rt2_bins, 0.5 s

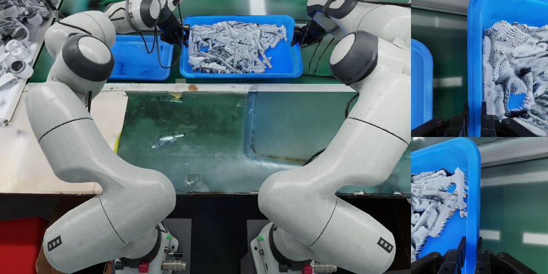R 785 -337 50, 27 36 -89, 3 -93 -37, 17. L 781 126 47, 10 -39 -92, -1 -92 39, 17. Camera -119 16 923, 47 1 -88, 1 -100 -1

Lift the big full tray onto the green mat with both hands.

0 79 145 127 129 128 127 255 79 145 127 128 128 128 254
